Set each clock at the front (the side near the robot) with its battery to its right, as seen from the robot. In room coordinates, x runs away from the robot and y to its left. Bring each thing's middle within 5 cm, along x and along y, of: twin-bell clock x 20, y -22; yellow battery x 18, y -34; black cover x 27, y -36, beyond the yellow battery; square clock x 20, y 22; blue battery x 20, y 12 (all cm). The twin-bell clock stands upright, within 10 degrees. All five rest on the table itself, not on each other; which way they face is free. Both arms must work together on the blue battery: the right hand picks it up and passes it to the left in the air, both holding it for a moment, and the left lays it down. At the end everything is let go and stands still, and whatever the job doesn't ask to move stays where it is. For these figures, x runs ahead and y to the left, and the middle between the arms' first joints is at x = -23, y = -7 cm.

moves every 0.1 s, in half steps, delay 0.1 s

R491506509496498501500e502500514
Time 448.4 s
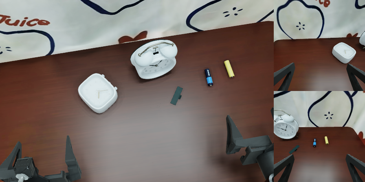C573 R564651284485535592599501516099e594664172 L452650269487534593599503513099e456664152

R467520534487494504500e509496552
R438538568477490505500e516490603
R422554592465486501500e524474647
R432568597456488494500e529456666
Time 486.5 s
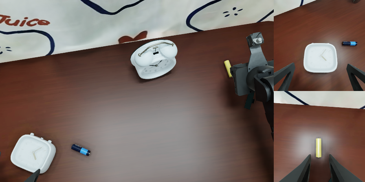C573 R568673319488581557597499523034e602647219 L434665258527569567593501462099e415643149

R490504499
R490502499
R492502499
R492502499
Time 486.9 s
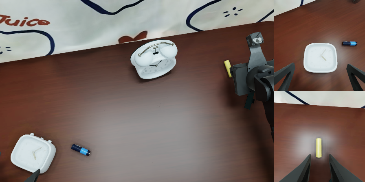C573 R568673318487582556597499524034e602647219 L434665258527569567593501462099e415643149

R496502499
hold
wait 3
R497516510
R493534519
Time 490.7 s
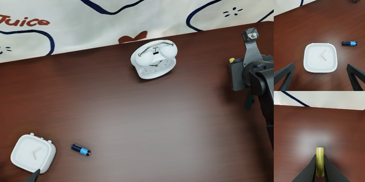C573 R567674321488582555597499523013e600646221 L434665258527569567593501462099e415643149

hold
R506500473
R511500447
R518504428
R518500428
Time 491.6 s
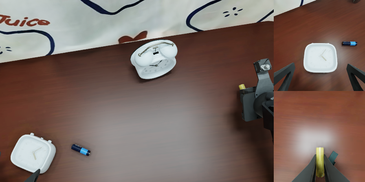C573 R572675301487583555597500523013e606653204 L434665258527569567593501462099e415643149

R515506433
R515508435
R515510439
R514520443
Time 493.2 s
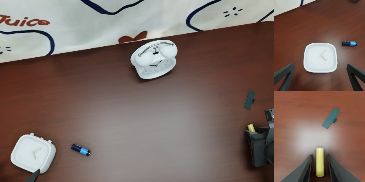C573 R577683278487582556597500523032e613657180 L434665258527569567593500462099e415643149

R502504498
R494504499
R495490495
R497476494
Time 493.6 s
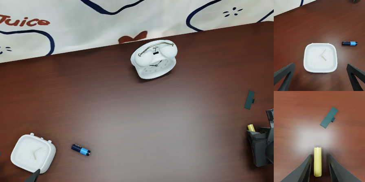C573 R578684278488582555597500523033e614656179 L434665258527569567593500462099e415643149

R499450492512500504500
R501428492525500506500
R505434491529500506500
R505446493529500506500
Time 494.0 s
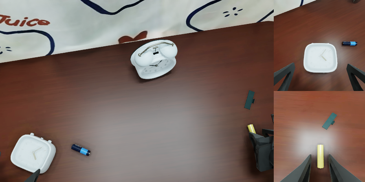C573 R577676276485577562597500523033e615656176 L434665258527569567593500462099e415643149

R505468497518500504500
R503482496
R502486502
R503486505
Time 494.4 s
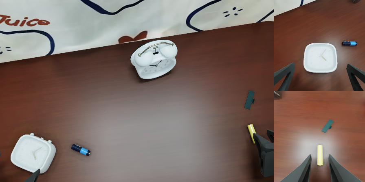C573 R578672275484570569597500523033e616656172 L434665258527569567593500462099e415643149

R503488505
R503488505
R502490502
R502492502
R500496502
hold
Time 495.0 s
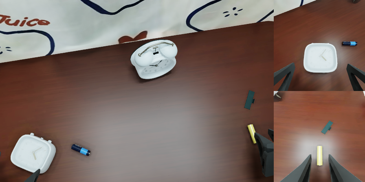C573 R578671276484570570597500523033e616656172 L434665258527569567593500462099e415643149

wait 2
R493498505499500504500e497502504
R476492515504502515500e488506510
R453484534510504530500e473512520
R427478546514506544500e457520530
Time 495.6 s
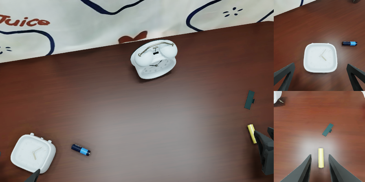C573 R576669278480566572597506522033e615656173 L434665258527569567593500462099e415643149

R405476555514508559500e440526538
R396472562513510566500e431526545
R399462571510516570500e424524554
R397458572508518574500e417520559
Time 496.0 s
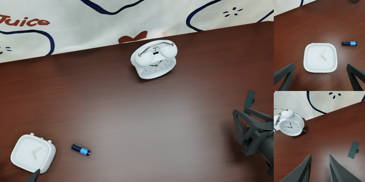C573 R560661290462543582588545517033e606660180 L434665258527569567593500462099e415643149

R397458570506520574500e413514560
R400466567498520570500e410508562
R398472562491520567500e412502562
R399476557487518563500e412496562
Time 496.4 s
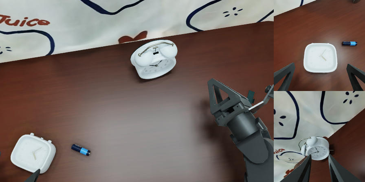C573 R543650304461518590554584507033e590662192 L434665258527569567593500462099e415643149

R397480546484514554500e415492557
R402490537479512546500e422488550
R406494525481508536500e431486545
R417494519482506528500e442486536
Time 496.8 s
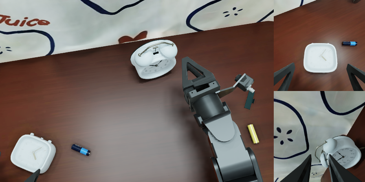C573 R527645313467513593519598493033e576660202 L434665258527569567593500462099e415643149

R430498510485502520500e456488526
R451500505490500511500e471492516
R470504500495498503500e483496506
R480504497
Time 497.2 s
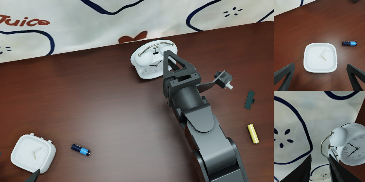C573 R518644315468517593507599485033e569658207 L434665258527569567593500462099e415643149

R482504498
R484504498
R484504498
R484504496
R486500496
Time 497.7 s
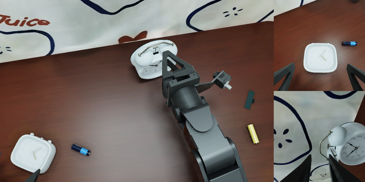C573 R518645315468517593506598484033e569658207 L434665258527569567593500462099e415643149

R492500499
hold
hold
hold
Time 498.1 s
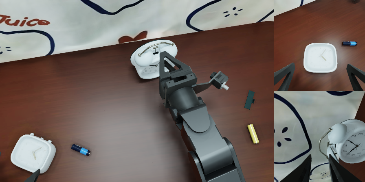C573 R516645315467518593506598483033e568658207 L434665258527569567593500462099e415643149

hold
R498500518500500500488
R495504534500500500488
R492506543500502500493
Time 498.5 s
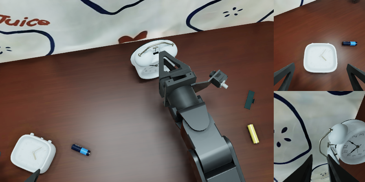C573 R516645317467517593507598484024e568658209 L434665258527569567593500462099e415643149

R490512541e510478544
R492516531e517482537
R499516524
R512514518
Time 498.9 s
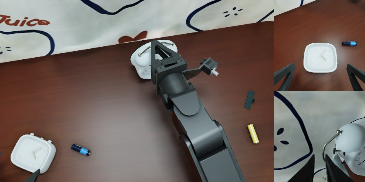C573 R512645323467517593505599484020e568654216 L434665258527569567593500462099e415643149

R510512514
R511506510500502500494e520494513
R511502506500502500494e521494511
R514504504501500494495
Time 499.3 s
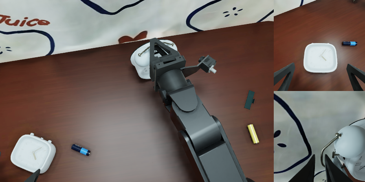C573 R511646325467517593504599484016e569653218 L434665258527569567593500462099e415643149

R514502504
R512502504
R514502504
R512502504500502498486
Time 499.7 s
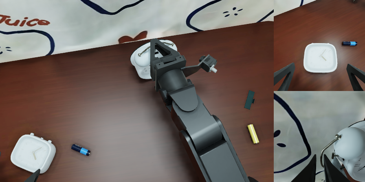C573 R512646325467517593506599484014e570653218 L434665258527569567593500462099e415643149

R506500501500500500486
hold
R504498501
hold
R504490501
R502482500
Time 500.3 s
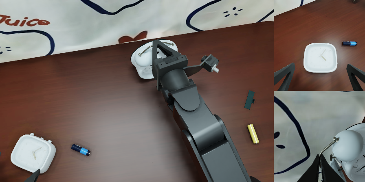C573 R513647325467518593506598483004e571653219 L434665258527569567593500462099e415643149

R500460500
R498440502
R497442504506500503496e507488519
R497450504509500505496e508490515
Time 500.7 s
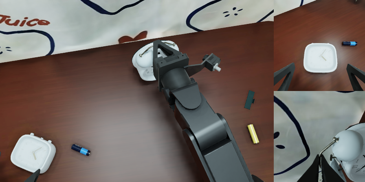C573 R513645325468522592507598480004e571652220 L434665258527569567593500462099e415643149

R498468502508498501496
R492482499
R490484497
R490484497
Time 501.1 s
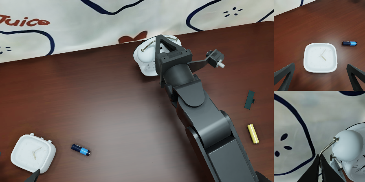C573 R514642326468519593507598482004e572651221 L434665258527569567593500462099e415643149

R492484499
R494488499
R496492499
R496492499
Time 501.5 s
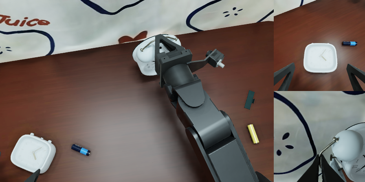C573 R514641326468518593507598483004e572651221 L434665258527569567593500462099e415643149

R498494500
R498496502
hold
hold
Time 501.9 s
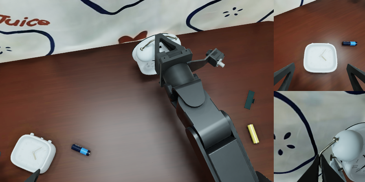C573 R514640326468518593506598484004e572651221 L434665258527569567593500462099e415643149

hold
hold
R516502474
R531502450
R546502434500498500496
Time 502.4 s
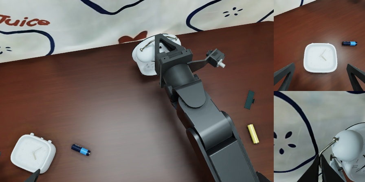C573 R514638323467518593506598483004e573652220 L434665258527569567593500462099e415643149

R558510433
R552504447502500498496
R548494446504498501496e553516455
R551496440e555516451
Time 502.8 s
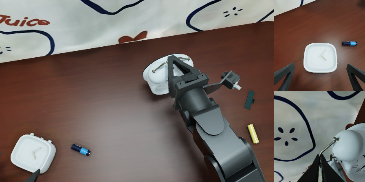C573 R521640311465518592506598483004e580657210 L434665258527569567593500462099e415643149

R552502445501500496496
R547510442
R549506440500498500496
R552502447
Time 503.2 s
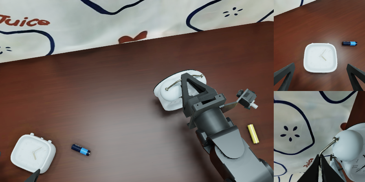C573 R528640301463518591506598483004e588659202 L434665258527569567593500462099e415643149

R554510445
R553516441500498498496
R548512444
R552524447
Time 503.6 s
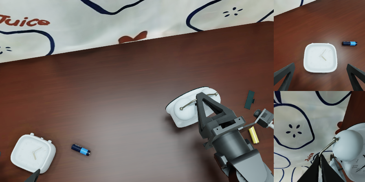C573 R535641290461517590506599484004e596661191 L434665258527569567593500462099e415643149

R548526448
R538526459
R530530474
R518518490
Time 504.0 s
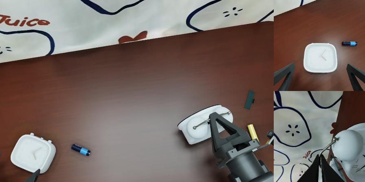C573 R541645281461517590506599484004e603661180 L434665258527569567593500462099e415643149

R517516494
R517520494
R517524494497502495496
R517520496497502495496
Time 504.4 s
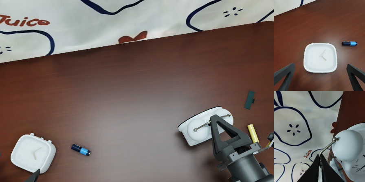C573 R542645280460515591505599485004e603661178 L434665258527569567593500462099e415643149

R516518498497502495496
R516516500497502495518
R516516500497502495518
R516516500497502495515
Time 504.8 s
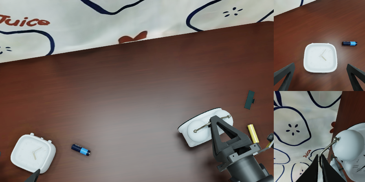C573 R542646280460516590505599485013e604661178 L434665258527569567593500462099e415643149

R512514500
R506514497
R505512497
R502508498
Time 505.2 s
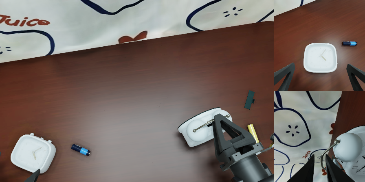C573 R544646280461516591506599485021e605660177 L434665258527569567593500462099e415643149

R506502489
R511500477
R515494464
R516484458
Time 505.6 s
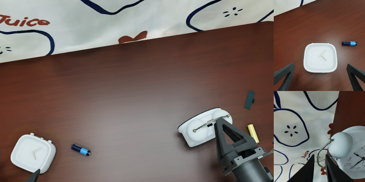C573 R545648278462518591507598483021e606660175 L434665258527569567593500462099e415643149

R511458461502500502513
R511440467502500502513
R505412480506498503526
R503398490508498501519
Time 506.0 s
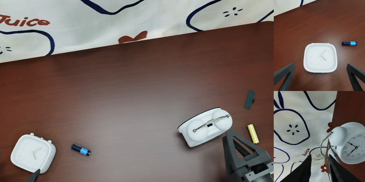C573 R548643270462521590508598480036e608659171 L434665258527569567593500462099e415643149

R500418502512500504511
R495448503512500504500e486504516
R494494497
R496498499
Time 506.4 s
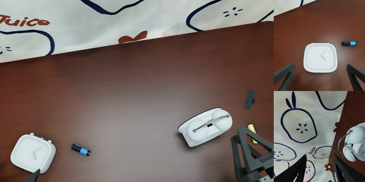C573 R549631270461518590508598484051e607659176 L434665258527569567593500462099e415643149

hold
R496498499
hold
hold
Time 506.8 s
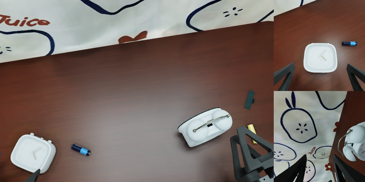C573 R548631270461517590507598484051e607660176 L434665258527569567593500462099e415643149

hold
hold
hold
hold
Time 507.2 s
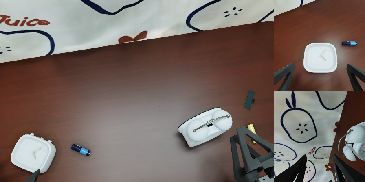C573 R548631270461517591507598484051e606660176 L434665258527569567593500462099e415643149

hold
hold
hold
hold
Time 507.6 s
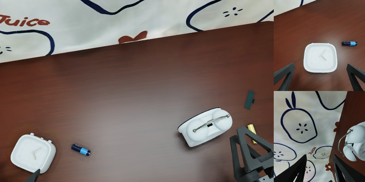C573 R548631270461517591507598484051e606660176 L434665258527569567593500462099e415643149

hold
hold
hold
hold
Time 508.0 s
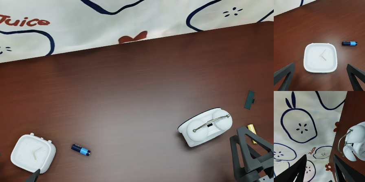C573 R548631270461517591507598484051e606660175 L434665258527569567593500462099e415643149

done
